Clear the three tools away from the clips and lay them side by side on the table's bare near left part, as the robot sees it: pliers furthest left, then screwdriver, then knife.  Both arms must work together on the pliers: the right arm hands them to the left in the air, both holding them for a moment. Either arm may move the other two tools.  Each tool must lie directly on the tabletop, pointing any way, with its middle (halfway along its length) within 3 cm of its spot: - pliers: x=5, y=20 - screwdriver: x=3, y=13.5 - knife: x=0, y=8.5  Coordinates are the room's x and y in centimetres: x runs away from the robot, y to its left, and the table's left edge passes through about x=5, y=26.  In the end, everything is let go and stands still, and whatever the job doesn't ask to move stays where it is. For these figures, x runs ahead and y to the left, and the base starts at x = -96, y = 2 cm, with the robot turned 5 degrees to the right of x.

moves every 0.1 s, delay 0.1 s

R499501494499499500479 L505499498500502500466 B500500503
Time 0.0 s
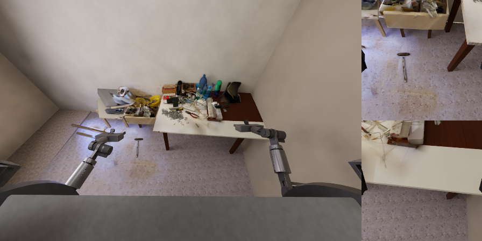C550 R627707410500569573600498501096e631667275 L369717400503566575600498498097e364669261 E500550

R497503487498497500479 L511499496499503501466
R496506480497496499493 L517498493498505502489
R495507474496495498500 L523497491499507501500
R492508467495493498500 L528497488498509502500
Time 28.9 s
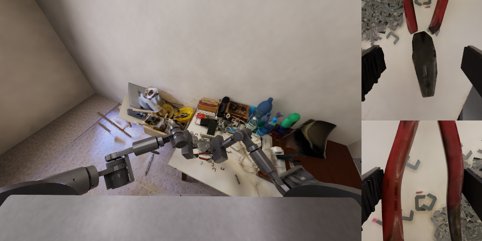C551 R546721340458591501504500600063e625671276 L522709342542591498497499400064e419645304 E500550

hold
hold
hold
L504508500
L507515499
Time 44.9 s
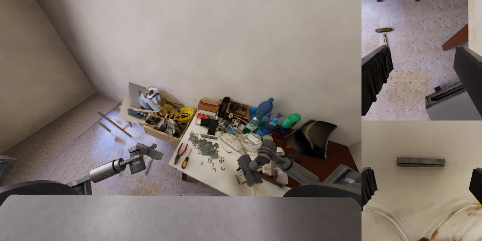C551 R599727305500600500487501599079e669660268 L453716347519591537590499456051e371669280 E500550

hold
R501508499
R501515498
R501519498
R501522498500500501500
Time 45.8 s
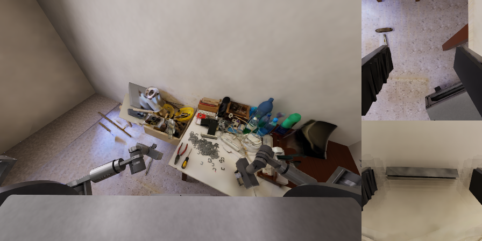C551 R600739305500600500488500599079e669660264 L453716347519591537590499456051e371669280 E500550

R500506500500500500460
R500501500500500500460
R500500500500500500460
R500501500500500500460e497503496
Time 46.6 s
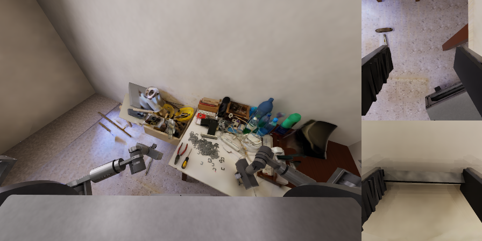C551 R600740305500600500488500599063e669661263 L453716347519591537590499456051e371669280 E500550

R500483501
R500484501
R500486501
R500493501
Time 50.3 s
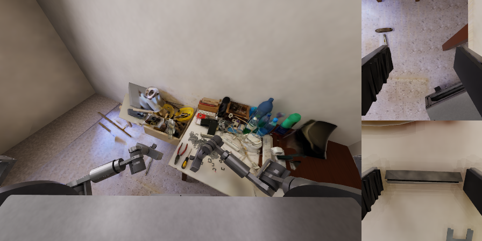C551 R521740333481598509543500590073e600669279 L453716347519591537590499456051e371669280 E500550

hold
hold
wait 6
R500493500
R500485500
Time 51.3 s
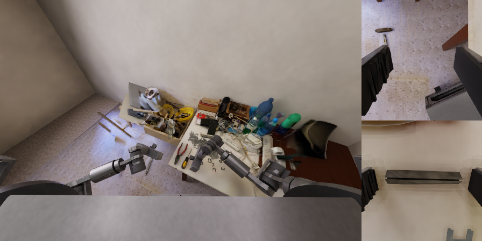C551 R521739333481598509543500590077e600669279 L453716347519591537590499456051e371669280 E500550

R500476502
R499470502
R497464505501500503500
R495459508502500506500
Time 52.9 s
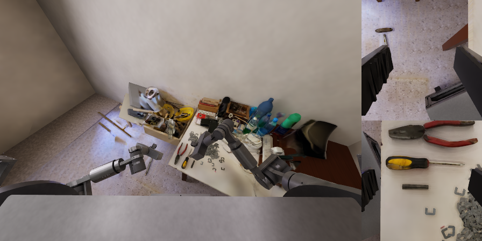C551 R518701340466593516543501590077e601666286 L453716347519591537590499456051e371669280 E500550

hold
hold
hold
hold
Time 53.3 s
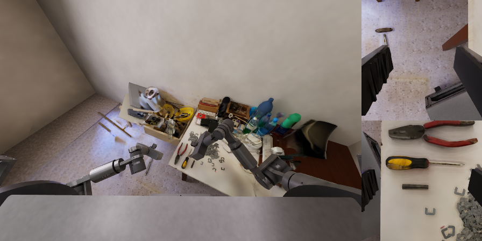C551 R518701340466593516543501590077e601666286 L453716347519591537590499456051e371669280 E500550

hold
hold
hold
hold
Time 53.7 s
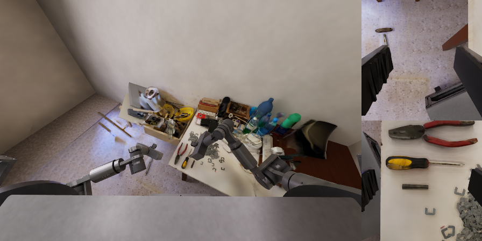C551 R518701340466593516543501590077e601666286 L453716347519591537590499456051e371669280 E500550

done
